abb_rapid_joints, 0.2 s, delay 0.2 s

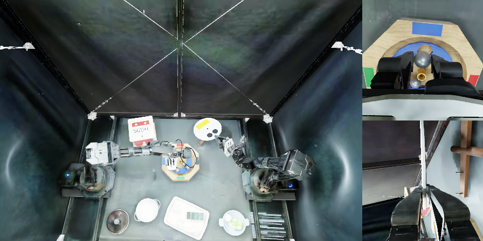R joints -29 -8 72 34 -49 73, 240 -215 132, 78 54 -32, -24 -21 -95, 5. L joints 15 22 3 1 63 7, 111 47 77, 1 -1 -100, 99 11 1, 24. Camera -206 -10 1247, 44 0 -90, 2 -100 1
T_ROB_R: MoveAbsJ [-29.4,-8.1,71.6,33.9,-49.2,73.3], vmax, fine, tool0;
T_ROB_R: g_MoveTo 4.9;
T_ROB_L: MoveAbsJ [14.6,21.8,3.5,0.6,63.1,6.6], vmax, fine, tool0;
T_ROB_L: g_MoveTo 24.0;

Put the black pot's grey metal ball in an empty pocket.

T_ROB_R: g_MoveTo 0.0;
T_ROB_L: MoveAbsJ [15.3,23.4,1.6,0.2,63.6,7.4], vmax, fine, tool0;
T_ROB_L: g_MoveTo 12.7;
